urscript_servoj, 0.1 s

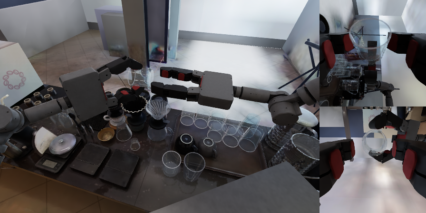R joints 7 32 116 101 69 57 5, 657 -186 355, 57 82 0, -82 57 -1, 106. L joints -126 -95 119 -83 -73 45 -41, 709 -114 356, 35 -94 0, -2 -1 100, 56. Torso joints 577. Base. Head -18 42. Camera 133 -18 702, 70 -23 -67, -31 -95 0
servoj([0.1285, 0.5515, 2.0302, 1.7680, 1.2021, 0.9959, 0.0887]) # right
rq_move(0) # right
servoj([-2.2005, -1.6586, 2.0686, -1.4414, -1.2794, 0.7775, -0.7237]) # left
rq_move(119) # left
set_torso([0.577])
set_base([0.000, 0.000, 0.0000])
set_head([-0.3129, 0.7319])

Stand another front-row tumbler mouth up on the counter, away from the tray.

servoj([0.2498, 0.4928, 1.9692, 1.7540, 1.0623, 0.9402, 0.2266]) # right
rq_move(1) # right
servoj([-2.1371, -1.6117, 2.0916, -1.5865, -1.2343, 0.7792, -0.8132]) # left
rq_move(146) # left
set_base([0.000, 0.000, -0.0046])
set_head([-0.3117, 0.7300])
